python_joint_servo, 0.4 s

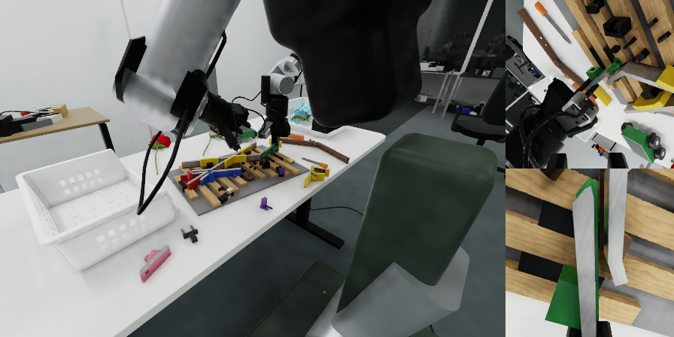R joints -73 -53 98 -89 -63 46 -123, 302 -220 58, 0 0 -100, 97 23 0, 9. L joints -33 33 -33 -94 82 55 -74, 286 -18 184, -3 -83 -56, 62 43 -66, 30. Camera -295 509 447, 62 -62 -48, -70 -71 0
right.servo_j([-1.282, -0.932, 1.714, -1.557, -1.099, 0.808, -2.141])
right.gripper.move(0.009)
left.servo_j([-0.576, 0.570, -0.577, -1.647, 1.431, 0.964, -1.293])
left.gripper.move(0.030)

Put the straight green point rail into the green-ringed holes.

right.servo_j([-1.277, -0.920, 1.715, -1.538, -1.103, 0.800, -2.151])
right.gripper.move(0.000)
left.gripper.move(0.031)
